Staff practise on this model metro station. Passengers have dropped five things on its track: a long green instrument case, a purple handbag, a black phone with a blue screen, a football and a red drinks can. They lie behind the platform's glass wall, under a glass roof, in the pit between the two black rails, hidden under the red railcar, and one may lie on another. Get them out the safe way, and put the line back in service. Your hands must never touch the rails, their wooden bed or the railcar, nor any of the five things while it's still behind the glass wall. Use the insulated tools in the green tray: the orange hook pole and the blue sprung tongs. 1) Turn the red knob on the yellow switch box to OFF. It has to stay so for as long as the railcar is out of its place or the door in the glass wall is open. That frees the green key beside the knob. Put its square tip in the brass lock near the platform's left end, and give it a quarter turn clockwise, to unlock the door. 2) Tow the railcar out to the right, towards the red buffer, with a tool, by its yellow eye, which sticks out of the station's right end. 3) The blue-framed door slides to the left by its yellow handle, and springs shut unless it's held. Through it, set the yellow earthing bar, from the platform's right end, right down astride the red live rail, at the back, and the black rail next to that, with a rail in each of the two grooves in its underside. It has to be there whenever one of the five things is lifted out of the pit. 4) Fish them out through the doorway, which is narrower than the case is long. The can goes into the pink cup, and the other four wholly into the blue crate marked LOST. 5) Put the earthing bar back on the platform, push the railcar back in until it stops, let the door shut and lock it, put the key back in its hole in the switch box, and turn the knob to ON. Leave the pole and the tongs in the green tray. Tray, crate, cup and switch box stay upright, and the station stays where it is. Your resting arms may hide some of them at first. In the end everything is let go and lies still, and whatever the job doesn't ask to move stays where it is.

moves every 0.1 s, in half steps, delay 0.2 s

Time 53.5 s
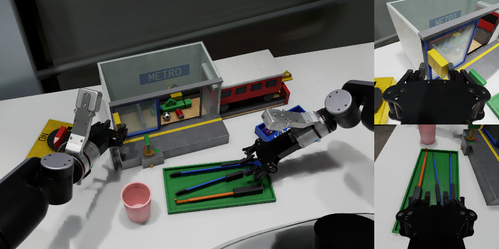C550 R531732408420556480524500403024e627653366 L457713426529543586405500531032e411659299

R494498517502498498500 L496498501
R495498515 L498498502
R495498511 L498498502
R499498506 L496498501
R500498502 L496498501
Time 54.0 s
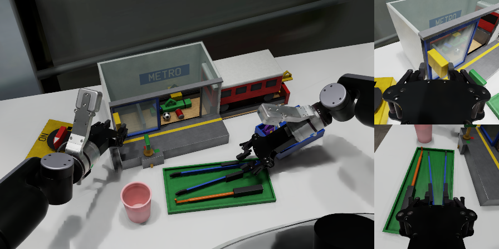C550 R530732411421557479526500403024e623654368 L457713426529543586405500531032e411659299

L498498502
L498498502
L496498501
L496498501
L498498502
L498498502
L498498502
L498498502
L496498501
L498498502
L498498502
R500502500500498500524 L498498502
R498506500500498500524 L496498501
R494516499500500500516 L496498501
R491524496 L498498502
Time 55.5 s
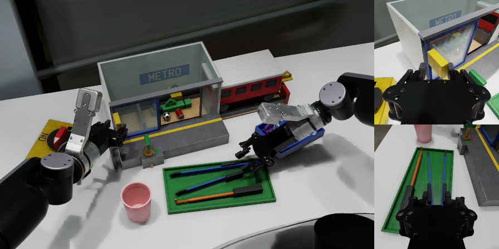C550 R530732412421557478526500404038e622654369 L457713426529543586405500531032e411659299

R491526494 L498498502
R493522494 L498498502
R496516491 L498498502
R498512489 L496498501
R498516489 L496498501
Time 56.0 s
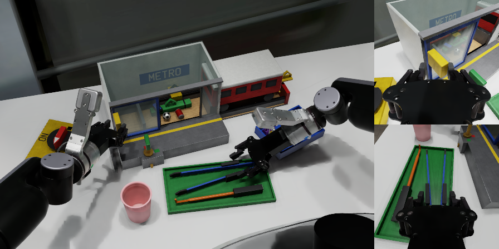C550 R527736411421557479526501403047e620656369 L457713426529543586405500531032e411659299

R499520494 L498498502
R501520496 L498498502
R503514497 L498498502
R503510497 L498498502
R503508497 L496498501
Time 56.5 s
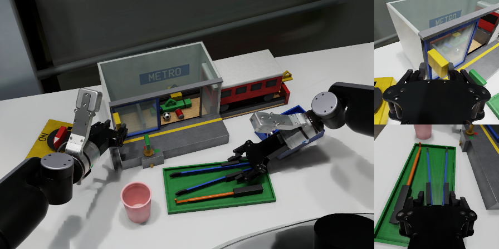C550 R527738411420557479526501404047e619657369 L457713426529543586405500531032e411659299

R503508497 L496498501
R503510497 L498498502
R503510497 L498498502
R505508495 L496498501
R505508495 L498498502
R505508495 L498498502
R505508495 L496498501
R503508495 L498498502
R503508495 L498498502
R503508495 L496498501
R505508497498500498494 L496498501
R505508497498500498494 L498498502
R505508497498500498495 L498498502
R505508495 L496498501
R503508495 L498498502
R503508495 L498498502
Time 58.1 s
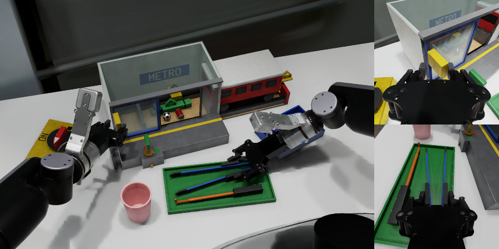C550 R526738411420557479526501403043e619658369 L457713426529543586405500531032e411659299

R505508495 L496498501
R505508495 L496498501
R505508495 L498498502
R505508495 L498498502
R504508493 L498498502
R503508495 L498498502
R505508495 L496498501
R506508493 L496498501
R506508493 L498498502
R503500495 L498498502
R503494495498502498500 L498498502
R504496493 L496498501
R503496495 L496498501
R498496498 L498498502
R498500500 L498498502
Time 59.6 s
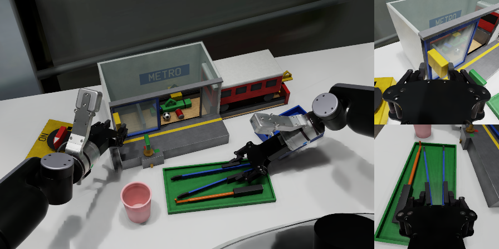C550 R527738410421558479525499403042e620657369 L457713426529543586405500531032e411659299

R498502502 L498498502
R498504502 L498498502
L496498501
L498498502
R498496502 L498498502
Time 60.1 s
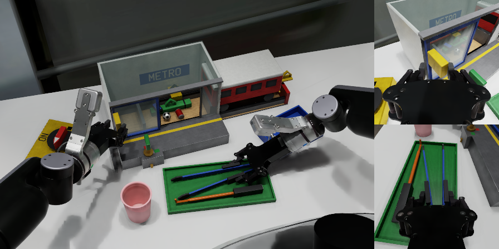C550 R527740409421558479525499403042e620657369 L457713426529543586405500531032e411659299

R498496502 L496498501
R498496502 L498498502
R500496502 L498498502
L496498501
L496498501
L498498502
L498498502
L498498502
L496498501
L498498502
R500500500500494500493 L498498502
R500500500500488500493 L498498502
R498486502500492500494 L498498502
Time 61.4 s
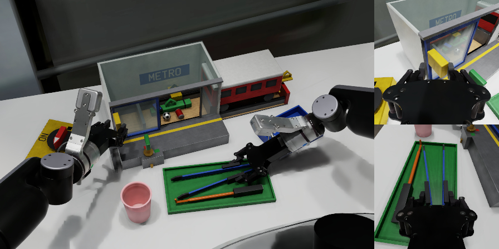C550 R527739409421557479526500403041e620657369 L457713426529543586405500531032e411659299

R499474504 L498498502
R503466505503512497500 L498498502
R509468506504524493500 L498498502
R510464500503528488507 L498498502
R506462499501530486500 L496498501
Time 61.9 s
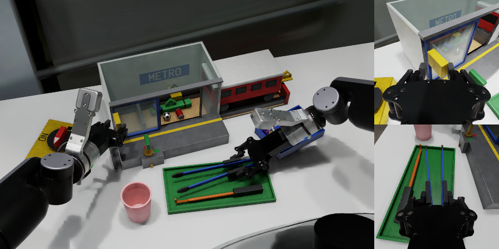C550 R528734411422559481523500403038e622654369 L457713426529543586405500531032e411659299

R500458500501530488500 L496498501
R498460502501530488500 L498498502
R492460507501530488500 L498498502
R490458508499532487500 L498498502
R487460513499532487500 L498498502
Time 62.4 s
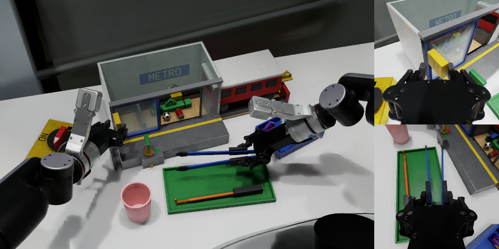C550 R530726413428569504493500400038e633647363 L457713426529543586405500531032e411659299

R482460516499530487500e495504503 L496498501
R477462521497530487500e483510513 L496498501
R472464523496530489500 L498498502
R469468530494530488500 L498498502
R465466535494530488500 L498498502
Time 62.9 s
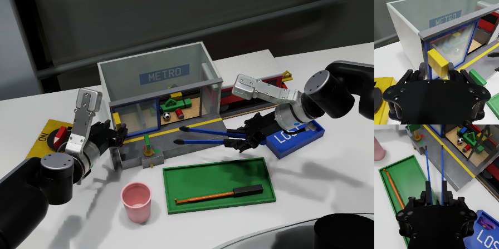C550 R527716419442578523463500407038e632645365 L457713426529543586405500531032e411659299

R457466544495530487500 L496498501
R451468546494530488500 L496498501
R465480529497518493500 L498498502
R462486524497516495500 L498498502
R451488528493522492500e419478531 L498498502
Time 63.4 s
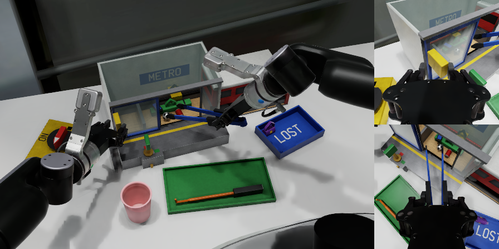C550 R517709428458585532439500421038e616647373 L457713426529543586405500531032e411659299

R445484525493520492500e420468527 L498498502
R456494525498520491500 L496498501
R455504519497520493500 L496498501
R455508508495516495500 L498498502
R470504508497512497500 L498498502
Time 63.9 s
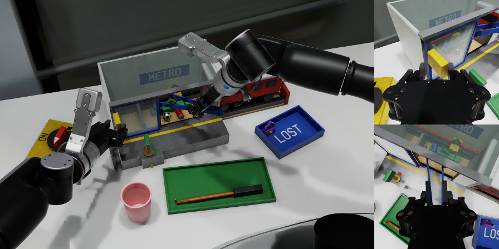C550 R505707433469589534426499433038e599644379 L457713426529543586405500531032e411659299

R481508502498510498500 L498498502
R486514497500510498500e479494502 L498498502
R486516491500506498500e484496500 L496498501
R493512494501504496500 L496498501
R491510494498506498500 L498498502
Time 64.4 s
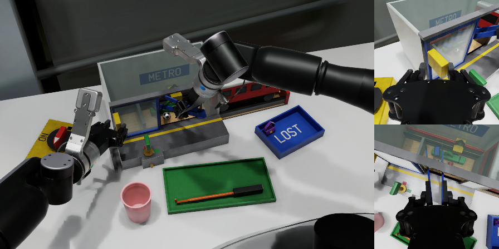C550 R498709433474590535419499441038e589644379 L457713426529543586405500531032e411659299

R491514494 L498498502
R491516494498504500500 L498498502
R495514495 L498498502
R499508496 L496498501
R500506498 L498498502
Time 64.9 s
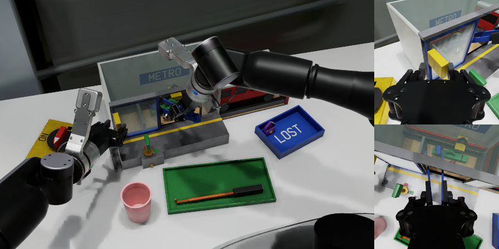C550 R496711432476591535417499445038e585645379 L457713426529543586405500531032e411659299

R500504498 L498498502
R502504498 L498498502
R502504498 L498498502
R500504498 L498498502
R500504498 L496498501
L498498502
L498498502
L496498501
L498498502
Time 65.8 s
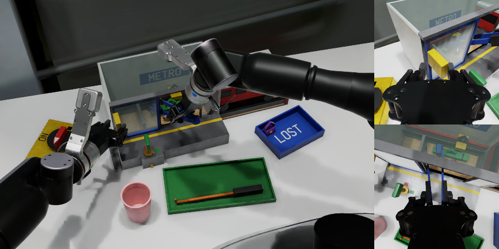C550 R496711432476591535417500445038e585645379 L457713426529543586405500531032e411659299

L498498502
L498498502
R505510507502500498500 L498498502
R508518512503498497500 L498498502
R508516510 L496498501
R503514507 L498498502
R499514506 L498498502
R497514503 L498498502
R497512503 L498498502
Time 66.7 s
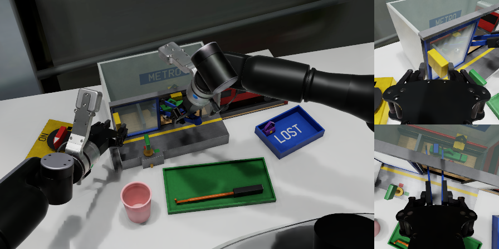C550 R497715434478591536417502444038e584646379 L457713426529543586405500531032e411659299

R497512503 L498498502
R497512505 L498498502
R499508504 L498498502
L498498502
L498498502
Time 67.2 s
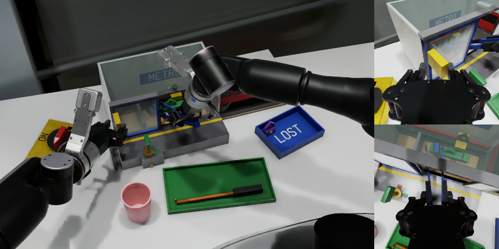C550 R496718434478591536417502444038e583647379 L457713426529543586405500531032e411659299

L498498502
L498498502
L498498502
L498498502
L498498502
L498498502
L496498501
L496498501
L498498502
L498498502
R500500500500500498490 L498498502
L498498502
R498498498500500500464 L498498502
R498498500500500500468 L498498502
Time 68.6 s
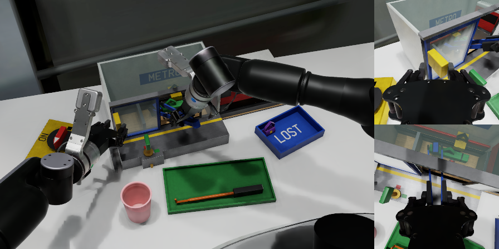C550 R496718435478591536417502444034e583648379 L457713426529543586405500531032e411659299

R498498500500500500469 L498498502
R500498500500500500469 L498498502
R500498500500500500469 L498498502
R500490498 L498498502
R501482496 L498498502
R503470495 L496498501
R506464493 L498498502
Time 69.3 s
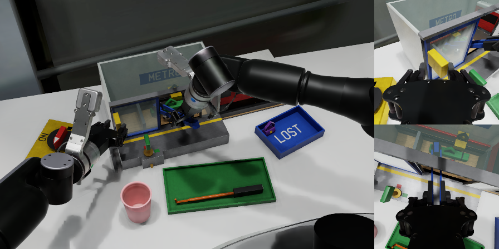C550 R496717434478591536417502444031e583647379 L457713426529543586405500531032e411659299

R503474497 L498498502
R500490500 L498498502
L498498502
L498498502
L496498501
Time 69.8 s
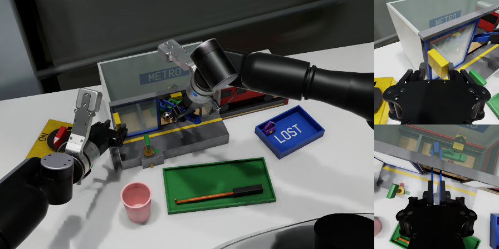C550 R497712433478591536417502444031e586645379 L457713426529543586405500531032e411659299

L498498502
L498498502
L498498502
L498498502
L498498502
L496498501
L496498501
L498498502
R523498480 L498498502
R546494461499502504490 L498498502
R548498459 L498498502
R546500457 L498498502
R551498454498502500490 L498498502
R556496453e565510486 L498498502
R536498465e545510490 L498498502
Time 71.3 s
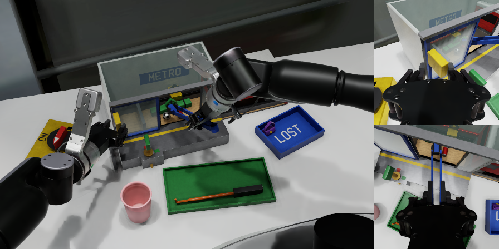C550 R508711425477591536416500446031e599646378 L457713426529543586405500531032e411659299

R539500470 L498498502
R556498467 L496498501
R567498466 L498498502
R540500476 L498498502
R543500489 L498498502
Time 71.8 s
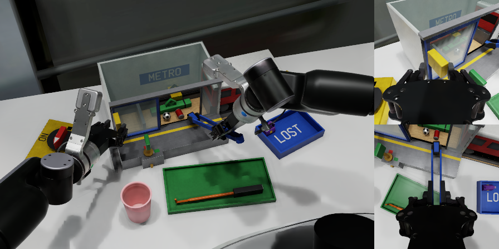C550 R521709416478591536416500446031e613646375 L457713426529543586405500531032e411659299

R561498495 L498498502
R574498500 L498498502
R549500499 L498498502
R549500501 L496498501
R561500503500502500490e548484468 L498498502
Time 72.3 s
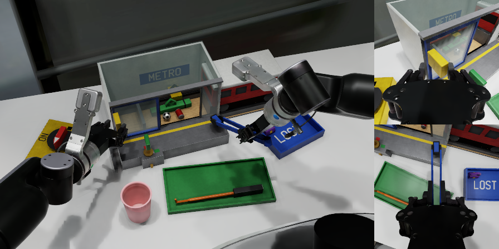C550 R535708414478591536416500446031e627644368 L457713426529543586405500531032e411659299

R574498508 L498498502
R551498503 L498498502
R550500505 L498498502
R562500506 L498498502
R576500509 L498498502
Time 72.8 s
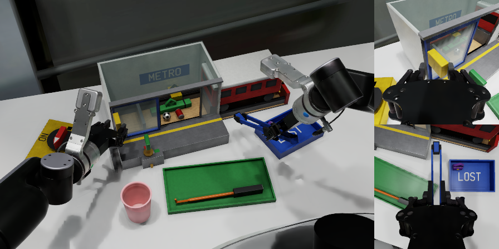C550 R549708415478591536415500447031e637641361 L457713426529543586405500531032e411659299

R551502503 L498498502
R550506505 L498498502
R562510506498502500490 L498498502
R576512509 L498498502
R550510505 L498498502
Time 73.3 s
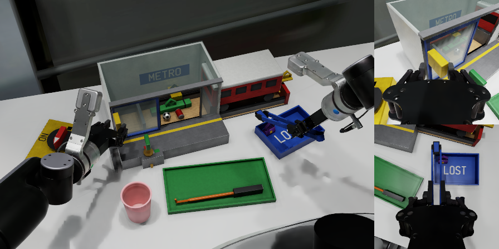C550 R564707417478591536416500447031e646639352 L457713426529543586405500531032e411659299

R548522507 L498498502
R553534510 L498498502
R561540510 L498498502
R546534506 L498498502
R530528511 L498498502
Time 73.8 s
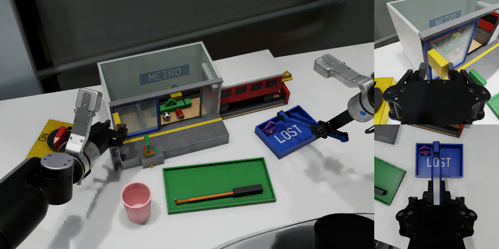C550 R578712420478590536415501447031e651638344 L457713426529543586405500531032e411659299

R523526517 L498498502
R519524516500504500490 L498498502
R514520511 L498498502
R510516508 L498498502
R508514508 L498498502
